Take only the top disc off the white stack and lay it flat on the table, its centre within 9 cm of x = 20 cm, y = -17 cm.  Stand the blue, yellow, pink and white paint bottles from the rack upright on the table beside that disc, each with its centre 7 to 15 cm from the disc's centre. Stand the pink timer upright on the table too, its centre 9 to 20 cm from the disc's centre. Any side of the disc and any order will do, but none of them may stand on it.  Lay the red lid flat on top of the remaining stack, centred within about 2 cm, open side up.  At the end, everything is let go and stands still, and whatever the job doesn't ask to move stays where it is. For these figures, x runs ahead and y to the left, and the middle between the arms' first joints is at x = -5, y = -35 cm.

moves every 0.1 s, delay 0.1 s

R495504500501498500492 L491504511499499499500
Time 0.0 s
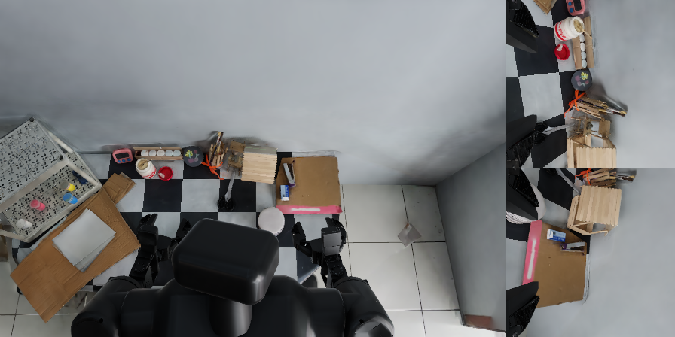C570 R546785313486558580599503515082e562715183 L436783315513556582599501484083e418715184

R490508499502495500492 L483508522498498498500
R488511498502495501493e527499505 L477509529498498498500e480522527
R490511498502495501500e532499507 L477509530498498498500e475520530
R490511498502495500500 L476510530498498499500
R493508499501497500500 L484506521
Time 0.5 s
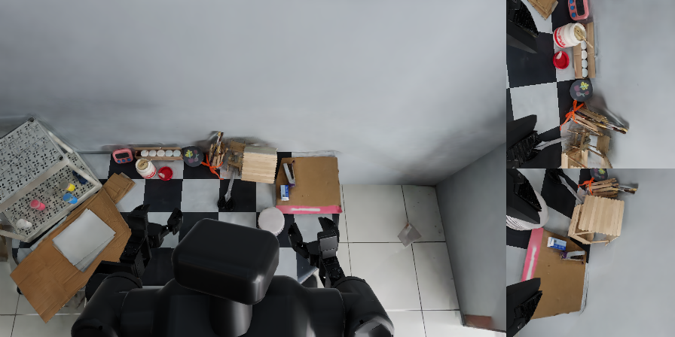C570 R542788312480555581597503523074e570714185 L427788325513559580599496487083e412723193

R491508499501496500500e518502507 L484505521498499499500
R488510500503495501500e521503510 L481509524497498498500e487514526
R486513499503494501500 L476508531498498498500e486515531
R491511498501496500500 L484506521
R492510499502495500508 L483505521499498499500
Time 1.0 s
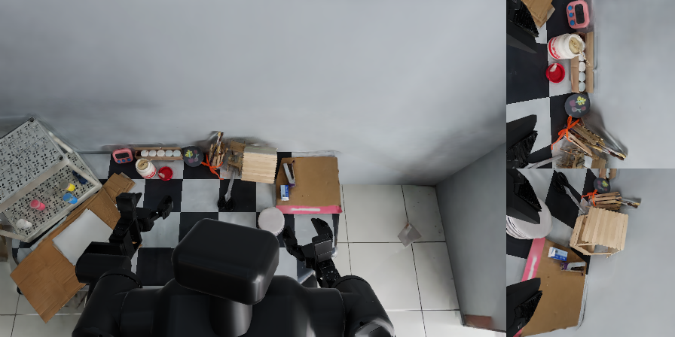C570 R537793312473552581595503530074e576716188 L417792336513561578599492490083e407730205

R489511499503494501508 L481509524498498497500
R488515498502494501507 L476509529498498497500
R492510499501496500500 L483505521
R492510500502496500500 L484505521498498499500
R489511500503495500500 L482509524497498498500
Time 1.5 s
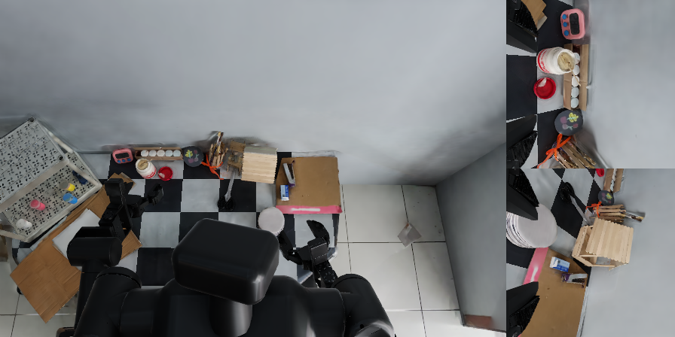C570 R532798311465548580592503538083e577719191 L408796346513563576599488493083e404735217

R489515498502494500500e506509511 L478508530498498498500
R492510499502496501500e506506509 L485505521
R492510499502496501500 L486506520498498498500
R490512498502494501500 L483510524497498497500
R489514499502494500500 L478509530497498498500
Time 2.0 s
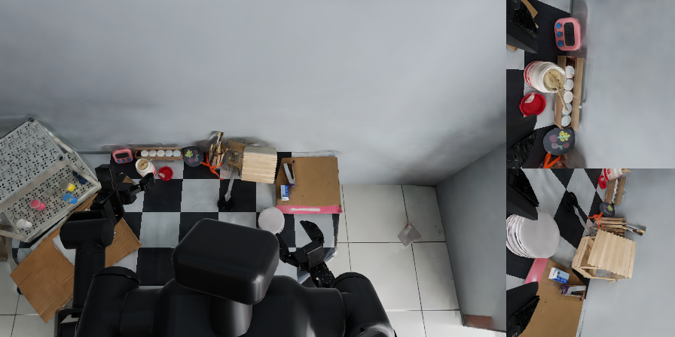C570 R527803310457544579589502546083e578722196 L399801357513566574599484497083e401737230

R493510500502496500500 L485505521
R493508499502497500500 L486505520499499498500
R494508499502497500500 L485509521498499498500
R494508499501497501500 L483506522498498499500
R495506500501497500500 L487503519
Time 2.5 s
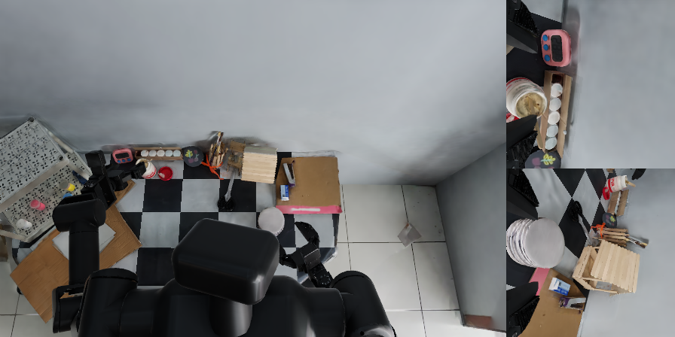C570 R523808310452541577585501553083e578726199 L390805368513569572598480501083e398737244

R496504501 L490504513499499499500
R496504500501498500500 L492504511
R496504500 L493502510499499499500
R497504500500498500500 L494502508
R497503500 L495501507
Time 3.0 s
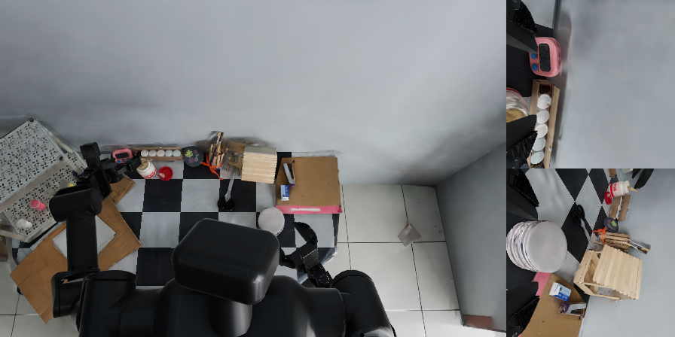C570 R522810309449540576583500556083e578728201 L385807373513569571598479503083e397736252

R498502500501499500500 L496502506
R497503500 L495502506499500500500
R497503500501499501500 L495502506
R498502500 L496501505
R499501500 L499500502
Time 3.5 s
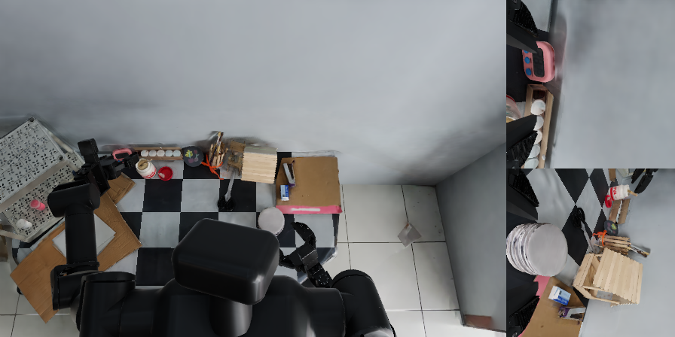C570 R521811309447539576582500557083e577729203 L383808376513570570598478504083e396735256

hold
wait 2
R496504506
R493508510
R494508509
R496508506
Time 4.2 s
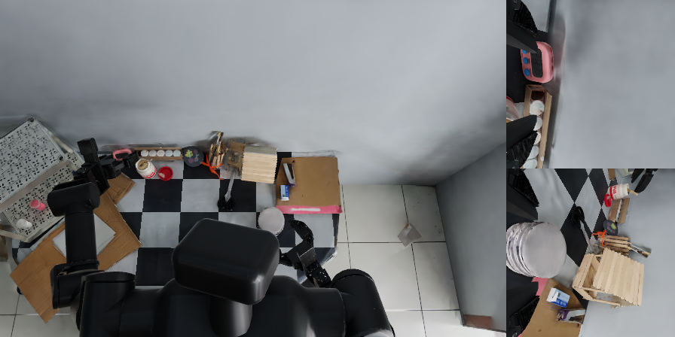C570 R519813312447538576582501557083e576731205 L383808376513570570598478504083e396735257

R497508505
R497508504
R497506503
R497504504e504503508
R496502505e505503508
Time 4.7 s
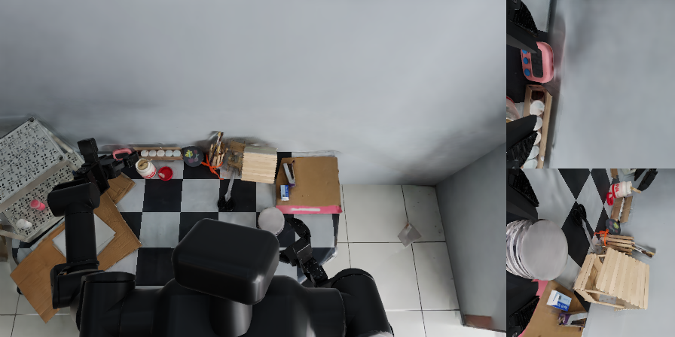C570 R517816314447539576582501557083e574733207 L383808376513570570598478503083e396735257

R496502506
R498502503
hold
hold
hold
